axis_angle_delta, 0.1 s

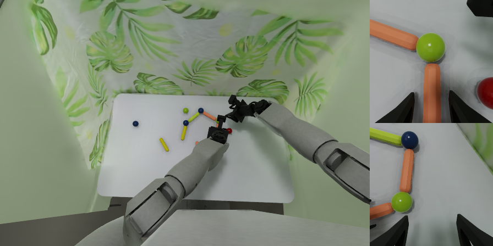R 608 -171 75, 32 56 -77, 86 -50 0, 55. L 521 -108 19, 59 -14 -79, -22 -98 1, 39. Base. Head 0 66. Camera 159 63 984, 39 1 -92, 0 -100 -1

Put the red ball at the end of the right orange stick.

right position: -3.2 -1.3 -1.2; rotation: -0.40 0.37 0.84 2.9; gripper: 5.5
left position: 0.1 -0.1 0.8; rotation: 0.77 -0.56 0.30 0.3; gripper: 4.2
base: 0.0 0.0 0.0
head: 0.0 0.1
